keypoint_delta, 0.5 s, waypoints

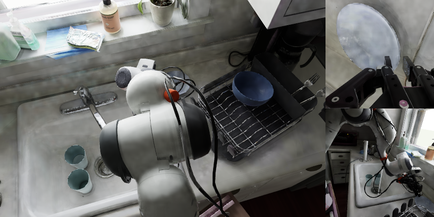R -5 948 659, 37 80 47, -77 55 -32, 24. Camera 993, 0 87 49, 100 0 0

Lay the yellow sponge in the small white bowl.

R456384486522522433490519460
